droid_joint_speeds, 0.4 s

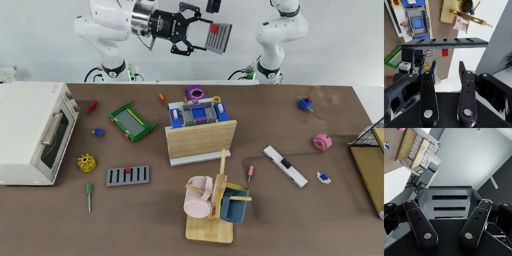R joints -7 -30 33 -131 106 120 133, 401 32 467, 18 97 -14, -53 21 82, 72. L joints 7 -23 -45 -88 -9 107 -130, 427 34 566, 54 -21 -82, 84 16 52, 40. Camera 1031 -35 884, -58 3 -81, 1 100 2

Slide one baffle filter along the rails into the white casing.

[-0.02, -0.01, 0.02, -0.01, 0.03, 0.01, -0.01, 0.64, 0.00, 0.00, 0.00, 0.00, 0.00, 0.00, 0.00, 0.55]
